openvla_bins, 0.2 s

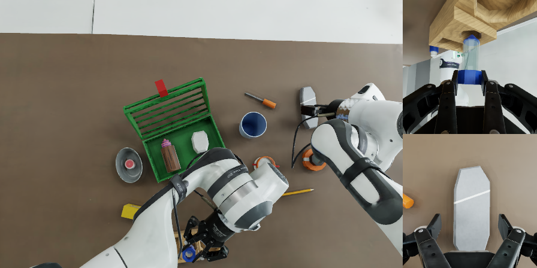R 371 -86 857, -16 -19 97, 99 -4 15, 80. L -31 332 723, -61 70 37, 73 68 -10, 37. Camera 875, 2 -15 -99

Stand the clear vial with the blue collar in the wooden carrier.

128 128 128 128 128 128 233 128 129 131 128 128 128 0
